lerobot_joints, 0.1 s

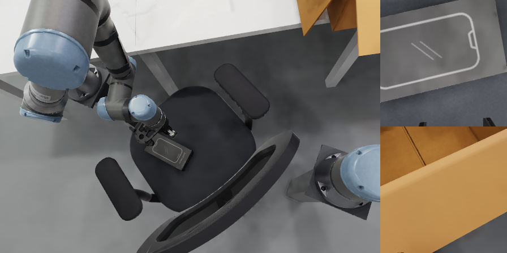R joints -72 -55 -112 -78 82 16, 376 -537 413, 45 -2 -89, -1 -100 2, 88. L joints -162 -134 -148 10 91 122, -30 148 -174, 1 4 -100, 25 97 4, 52. Camera -162 -254 833, 17 30 -94, 40 -89 -21
{"right_j1.pos": -72.4, "right_j2.pos": -54.5, "right_j3.pos": -112.1, "right_j4.pos": -78.1, "right_j5.pos": 81.5, "right_j6.pos": 15.5, "right_grip.pos": 100, "left_j1.pos": -161.9, "left_j2.pos": -133.7, "left_j3.pos": -148.4, "left_j4.pos": 10.2, "left_j5.pos": 91.3, "left_j6.pos": 122.2, "left_grip.pos": 59}

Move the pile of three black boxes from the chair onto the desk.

{"right_j1.pos": -72.4, "right_j2.pos": -54.5, "right_j3.pos": -112.1, "right_j4.pos": -78.1, "right_j5.pos": 81.5, "right_j6.pos": 15.5, "right_grip.pos": 100, "left_j1.pos": -163.7, "left_j2.pos": -134.3, "left_j3.pos": -145.7, "left_j4.pos": 8.3, "left_j5.pos": 91.1, "left_j6.pos": 129.9, "left_grip.pos": 60}
